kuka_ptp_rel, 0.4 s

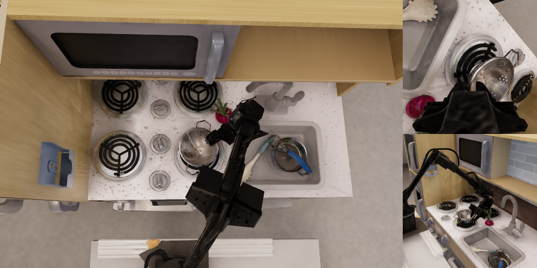R joints -24 37 1 19 73 113, 317 -91 123, -21 41 -89, -48 75 46, 18. Camera 149 2 917, 22 -7 -97, -1 -100 7

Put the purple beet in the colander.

PTP_REL {A1 1.10, A2 -7.22, A3 2.49, A4 -7.99, A5 2.02, A6 0.56}
GRIP(20.2)
